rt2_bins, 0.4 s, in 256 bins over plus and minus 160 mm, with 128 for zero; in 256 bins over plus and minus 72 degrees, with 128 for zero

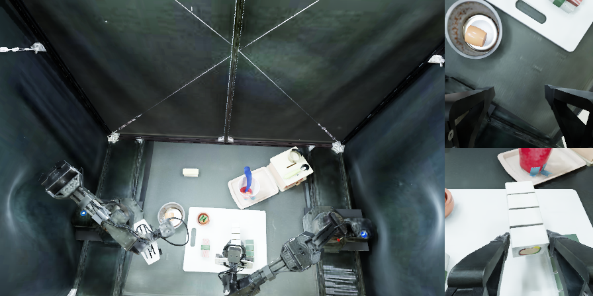R -84 -55 79, 89 -12 -45, -8 -99 10, 39. L -102 267 173, 9 -16 -98, -87 -49 0, 58. Camera -189 37 1257, 42 -2 -91, 3 -100 3

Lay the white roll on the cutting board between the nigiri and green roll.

0 98 147 103 128 128 128 168 128 128 128 128 128 128 20
